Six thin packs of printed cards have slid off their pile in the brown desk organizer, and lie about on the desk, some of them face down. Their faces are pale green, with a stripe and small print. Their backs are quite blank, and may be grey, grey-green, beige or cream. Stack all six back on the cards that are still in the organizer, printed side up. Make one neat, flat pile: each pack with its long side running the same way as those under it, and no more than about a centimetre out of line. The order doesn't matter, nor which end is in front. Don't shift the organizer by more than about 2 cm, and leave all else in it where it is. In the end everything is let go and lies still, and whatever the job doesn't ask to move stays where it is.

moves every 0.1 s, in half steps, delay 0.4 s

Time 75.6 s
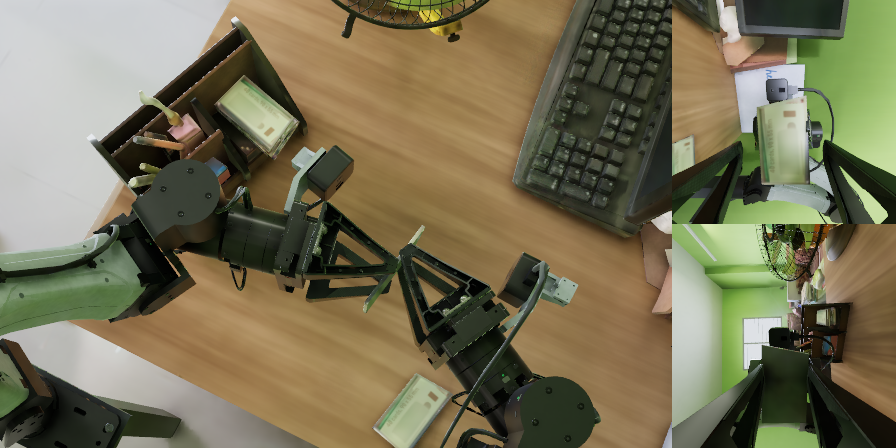C575 R518682293443501582499600498047 L515681289596502473502400501083

L500502500500500500495
R500498500502500499530 L500502500500500500505
R502498499500500500530
R512498489500500500519 L484502504498498501500
R524498477 L470498508498496504500
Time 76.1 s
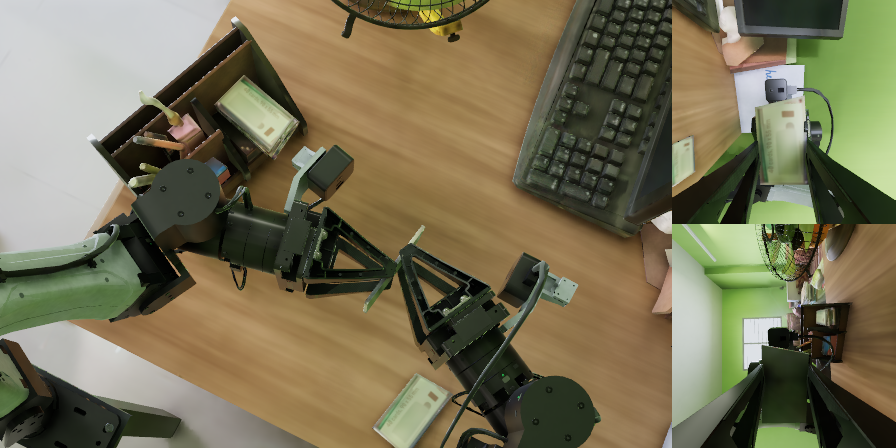C575 R518682293443501582499600498047 L515681289596501473502400500048

R537510456494504501500 L456504523486486515500
R539520436489504501500 L447508532474476527500
R521538433479506503500 L453516538464468541500
R501556437469506506500 L462532542453460555500
R484570447462506506500 L470548549449452568500
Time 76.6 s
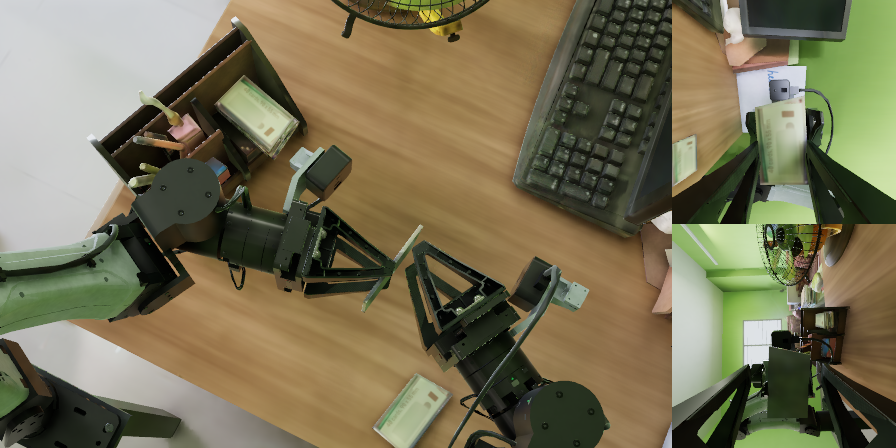C575 R522681292446501584499600498076 L514682290597503475504400502048

R479580455455508505500 L472552555449448575500
R481588458446512499500 L466558557453444582500
R486588460441514490500 L457564554456444588500
R487592452432512474500 L453568547460446592500
R481600446425510465500 L449574543463448597500
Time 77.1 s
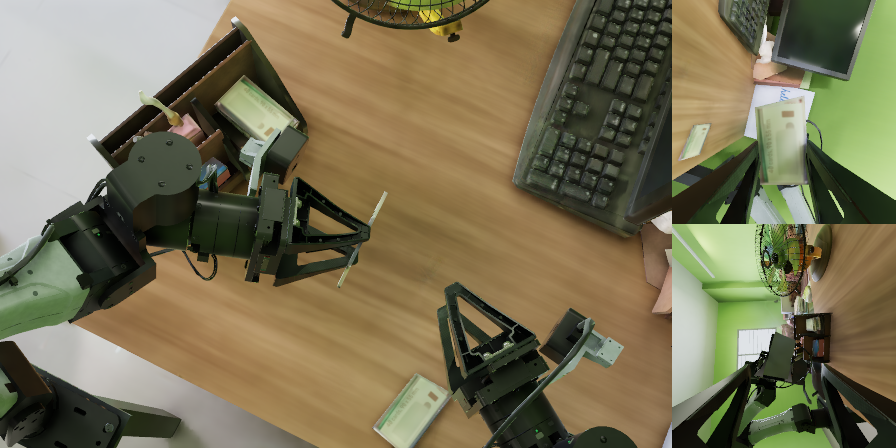C575 R527682283453507588502600493076 L508681296598519489521404520048

R480606440420504453500 L442578540468450601500
R486606435422500443500 L434572538473450603500
R496600433424496435500 L427566537482454605500
R504592435430492430500 L420560534488458608500
R511582438435488427500 L412556536495464609500
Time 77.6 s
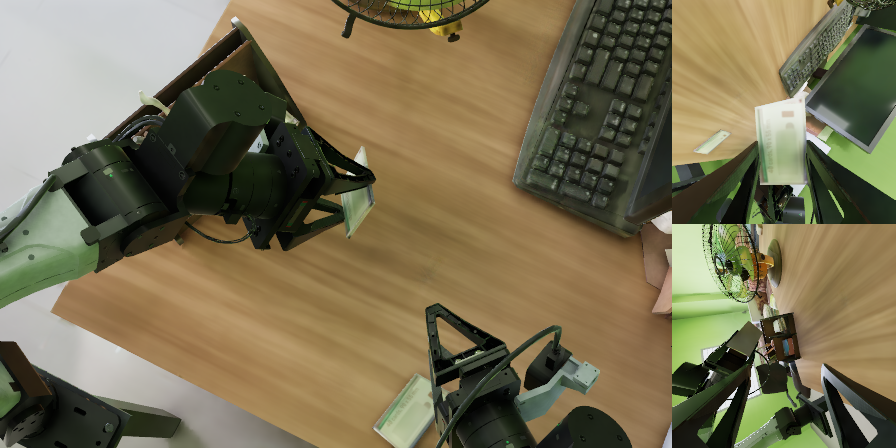C575 R524694277464543583514590460076 L507685310575565511551431552048

R518578439438486425500 L404550538500470608500
R523572443446484425500 L392544545503476602500
R526566448453482426500 L385538552504482596500
R528564456463482431500 L384530550502488577500
R529564463469484437500 L385522549501492559500
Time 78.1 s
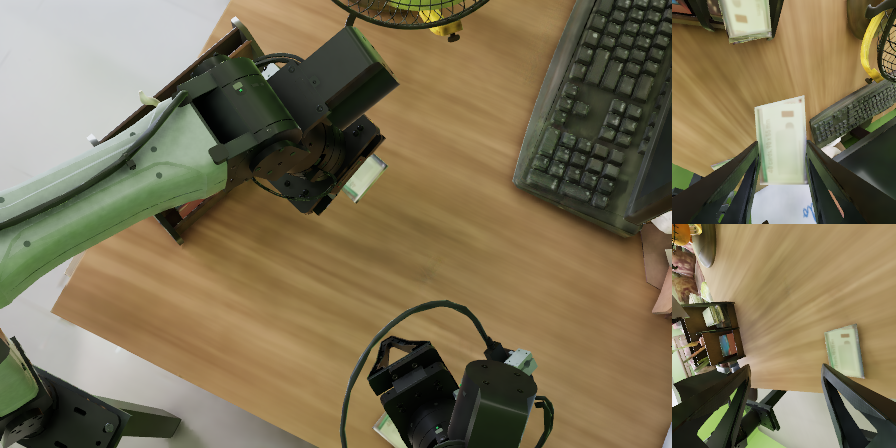C575 R519709269481581555551556434076 L506694321526595518565469569048

R531566469479490452500 L397510541500494539500
R527572471484496463500 L417504532500498528500
R525560479492500477500 L442504512498500520500
R518544487497502486500 L455506498497502518500
R515526494500504491500 L465502495496502514500
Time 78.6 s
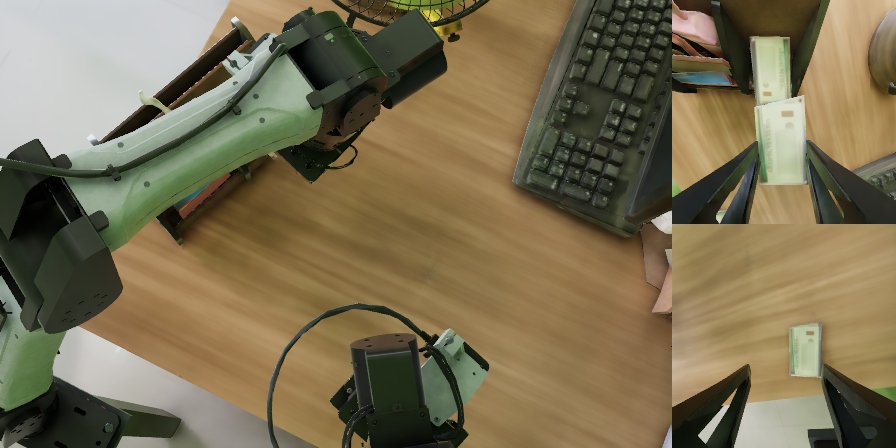C575 R518722263509595530577512437076 L495702332485596522567494574048

R511518491500504493500 L467502494496500514500
R511514487499504494500 L469500495496500514500
R511514482496504493500 L469500495498500513500
R511514480494504494500 L471500494497500511500
R510514478493504495500 L475500493496500509500
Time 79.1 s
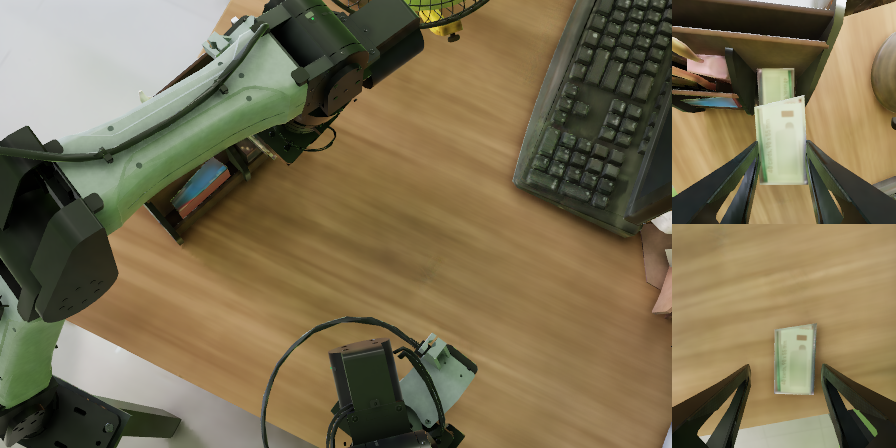C575 R521730261518595527579502439076 L489703336480595523566496575048

R509512479494504497500 L485496497
R505508485496502498500 L491494500
R504508491 L491502508
R503508494 L490510515
R501510497 L486520524
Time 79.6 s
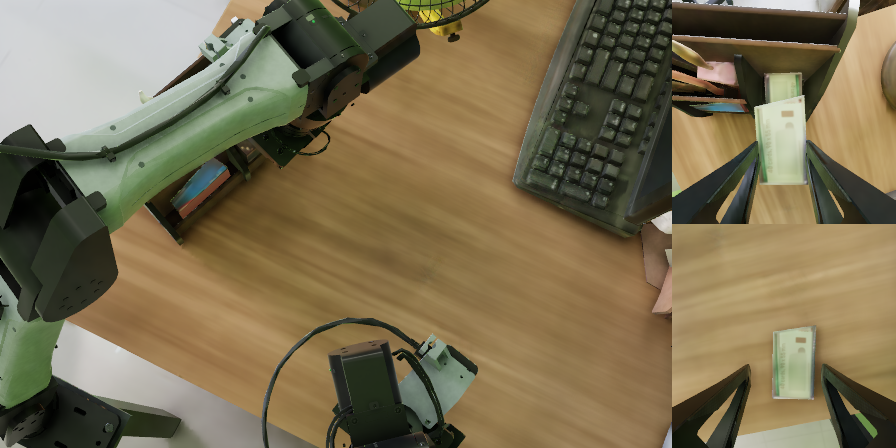C575 R521731261520594527579501439076 L487704335476595522567500574048

R500510500 L488526532
R499506503 L496530532504500495500
R499502505 L501530530506502494500
R498502504 L507528524506502494500
R498502504 L506528519505502493500
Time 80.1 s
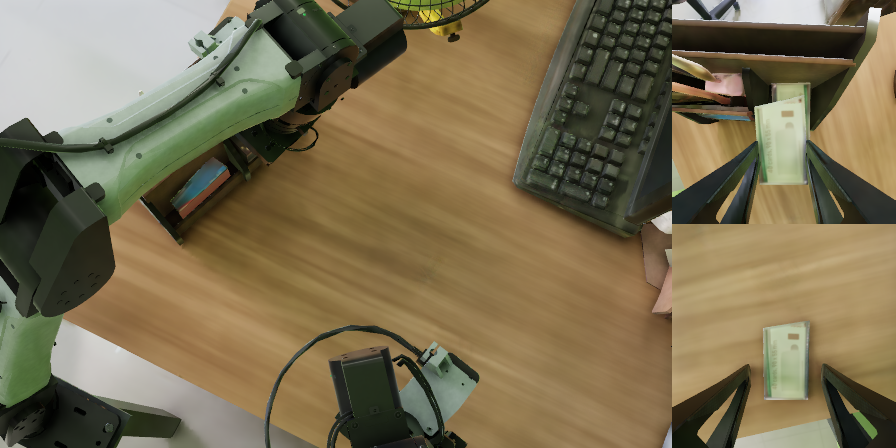C575 R522733259522594525579498438076 L482706337472594519566504575048

R499502503 L510520517505500493500
L509516516505500493500
L512508514505500493500
L512508509504500495500
L512504509504500495500
